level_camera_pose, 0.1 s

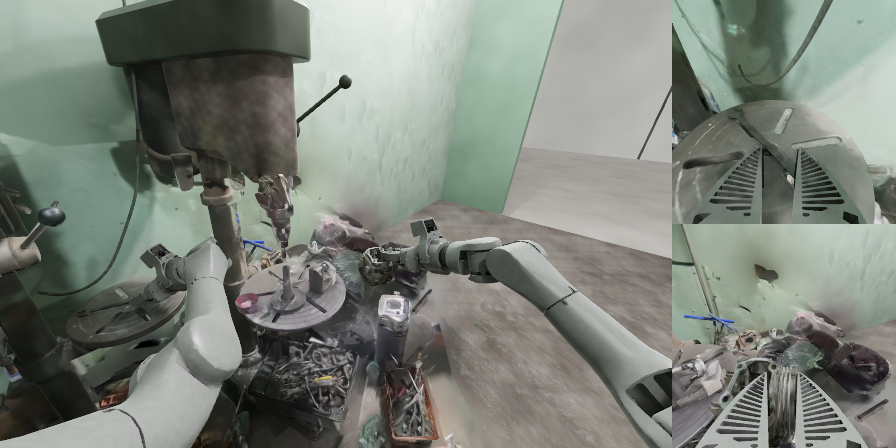R 173 439 738, -39 45 80, 90 2 42, 35. L -561 529 631, -80 55 24, 30 0 96, 43. Base. Camera 546, 1 42 91, 100 -1 0
R543610435461545580590502542035 L360632408420555524530500596043 B500500500

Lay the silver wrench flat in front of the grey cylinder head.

R543610435461545580590502543000 L360632408421556525530500595044
